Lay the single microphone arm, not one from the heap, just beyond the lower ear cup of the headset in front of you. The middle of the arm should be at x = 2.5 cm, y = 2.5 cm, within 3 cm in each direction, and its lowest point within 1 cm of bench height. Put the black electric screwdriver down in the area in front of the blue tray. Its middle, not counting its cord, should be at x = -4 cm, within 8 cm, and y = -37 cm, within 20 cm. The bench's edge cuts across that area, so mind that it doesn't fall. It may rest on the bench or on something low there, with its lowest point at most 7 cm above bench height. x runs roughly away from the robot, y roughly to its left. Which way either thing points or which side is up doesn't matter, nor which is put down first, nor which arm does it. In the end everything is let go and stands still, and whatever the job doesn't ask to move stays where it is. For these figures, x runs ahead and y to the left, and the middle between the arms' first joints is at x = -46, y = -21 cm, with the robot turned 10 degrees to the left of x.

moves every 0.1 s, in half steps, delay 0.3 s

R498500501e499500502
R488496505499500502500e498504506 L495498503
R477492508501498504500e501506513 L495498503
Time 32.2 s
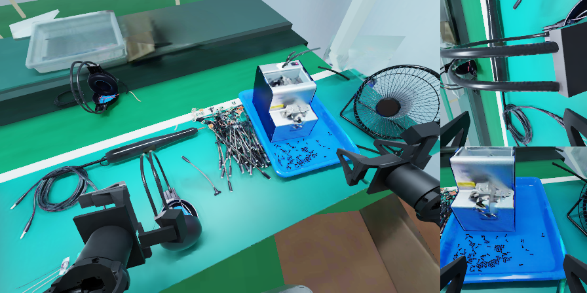C557 R574594312478537590597500524089e607579156 L456594279482564575517577438089e439569133

R467488514502496507500e505510522 L495498503
R459484520502496509500e506512531
R446480523502494509500e508514539
R436476524501492511500e509516546
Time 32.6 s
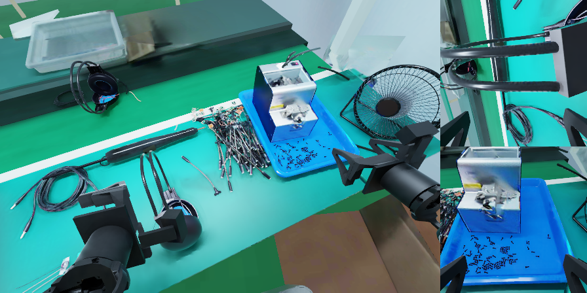C557 R570593312476537590597502526089e608580157 L456594279482564575517577438089e439569133

R431476525501490511500e509516550
R427476524501490511500e512516555
R422476523499490510500e513516559
R416474519499488510500e514516566
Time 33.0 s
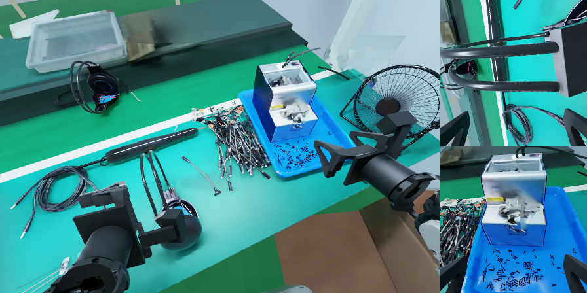C557 R559590315469534589595508530089e610582164 L456594279482564575517577438089e439569133

R413474516500486508500e516514571
R413476514498486506500e518512573
R413480510498484506500e519510577
R415480507497484505500e518508579
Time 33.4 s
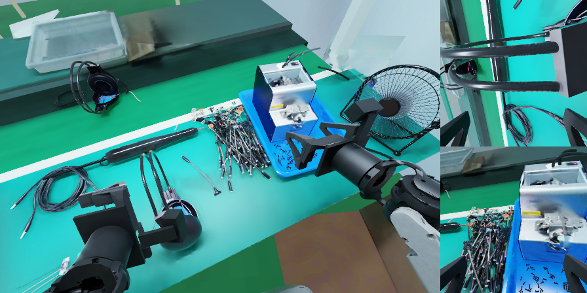C557 R542586318459532586591515538089e612585175 L456594279482564575517577438089e439569133

R419486501496486501500e520504582
R424490498496486499500e521502584
R427496495497484497500e521498584
R437504496495486495500e522494582
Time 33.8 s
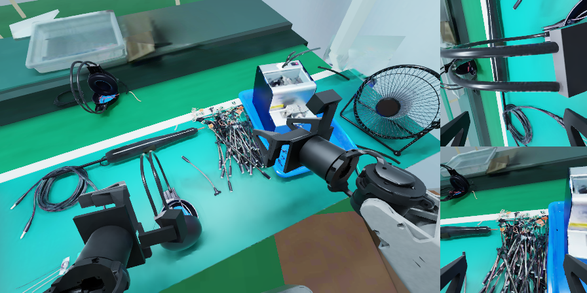C557 R523583317449532580586520547089e616587189 L456594279482564575517577438089e439569133

R442510491494486492500e522490582
R451514491494486490500e524488583
R461518492495488488500e524484581
R470524494493490486500e523482578
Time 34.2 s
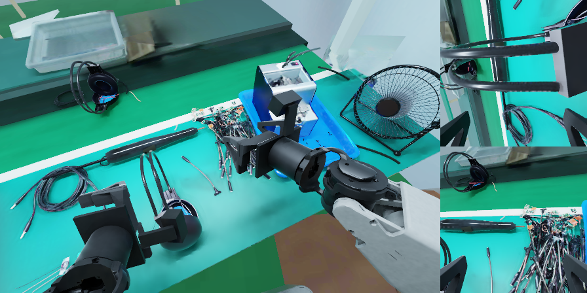C557 R508585314441537572581521555089e620586204 L456594279482564575517577438089e439569133

R479528494493490486500e524480575
R486530496496492484500e523476570
R496532499496494482500e524474566
R502534501494494482500e522474564
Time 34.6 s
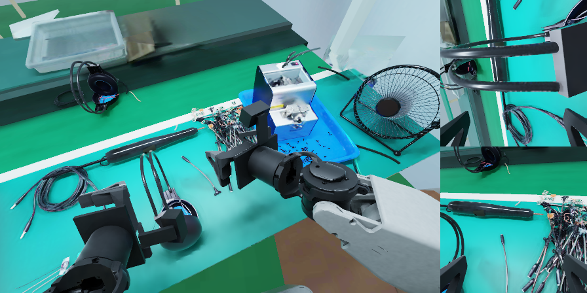C557 R500591309438545565577518561089e625583219 L456594279482564575517577438089e439569133

R510532503496494484500e521474559
R515532506496496482500e521474553
R521534508496498482500e518474548
R519530507498498485500e515476543
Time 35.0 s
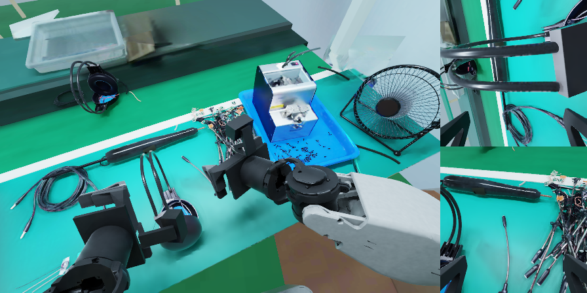C557 R498599307441555559575512565089e629579231 L456594279482564575517577438089e439569133

R520524510497500487500e514476539
R522522512497500487500e512478534
R518516511499500489500e509482529
R516512510500500492500e508486523
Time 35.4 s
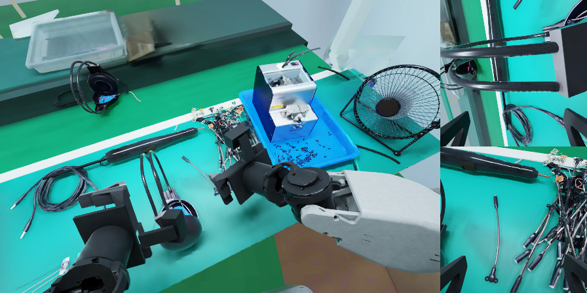C557 R502607306446563556575505566089e633574239 L456594279482564575517577438089e439569133

R511508507500500494500e506490516
R507504506e501494511
R501500504e498498506
hold
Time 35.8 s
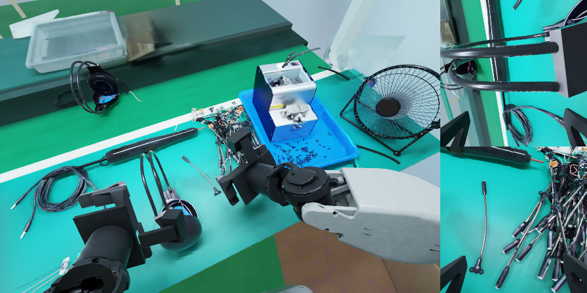C557 R505611307451567556575501566089e635571244 L456594279482564575517577438089e439569133

hold
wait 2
R498496501
hold
hold
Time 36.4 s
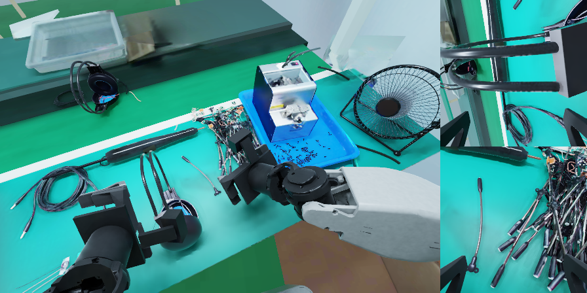C557 R506611307452568556576500566089e636571245 L456594279482564575517577438089e439569133

hold
R495494495500500500484
R492488490498500499484
R480498480498500499470
R468508471500500500479
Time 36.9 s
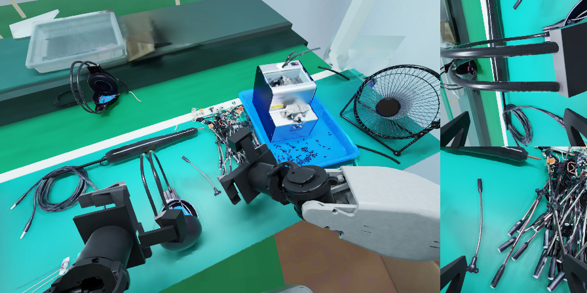C557 R506611308452568556576500565086e636571245 L456594279482564575517577438089e439569133

R452530471499498502472
R441550472499498502485
R459550483498500499492e456530472
R473534491e468524471
